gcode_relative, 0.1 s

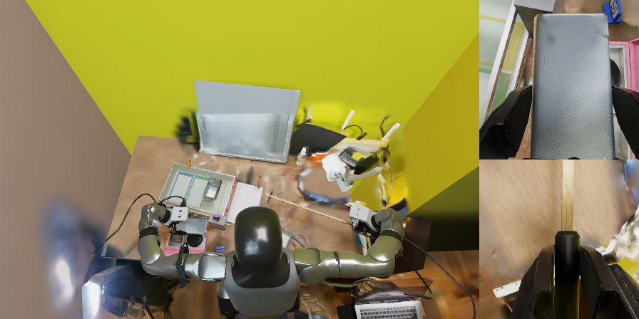R 160 -373 111, 15 31 -94, 90 -44 0, 18. L 199 259 78, -6 -59 -80, -100 8 2, 66. Camera -143 41 1156, 50 1 -87, -3 -100 -2

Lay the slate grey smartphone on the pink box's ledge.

T1 G91 G1 X0.0 Y0.0 Z0.0 A0.0 B0.0 C0.0 S0.0
T2 G91 G1 X0.2 Y0.3 Z-2.5 A0.1 B-0.2 C-0.5 S25.1
